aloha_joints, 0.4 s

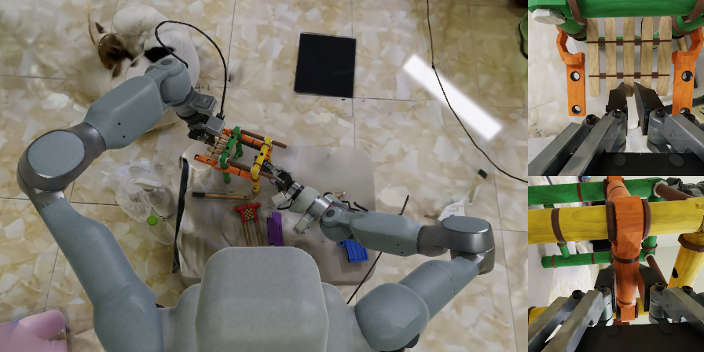R joints -10 41 -77 99 -27 -12 42, 484 5 125, 66 75 7, -3 -7 100, 20. L joints -46 -58 100 -74 -42 4 66, 535 138 135, -9 -23 -97, -93 38 0, 10. Camera -4 -2 1285, 35 -1 -94, -1 -100 0
[-0.806, -1.016, 1.737, -1.294, -0.731, 0.069, 1.150, 0.10, -0.166, 0.707, -1.339, 1.720, -0.477, -0.216, 0.741, 0.20]

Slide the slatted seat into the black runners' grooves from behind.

[-0.805, -1.027, 1.731, -1.316, -0.738, 0.095, 1.137, 0.00, -0.166, 0.707, -1.339, 1.720, -0.477, -0.216, 0.741, 0.08]
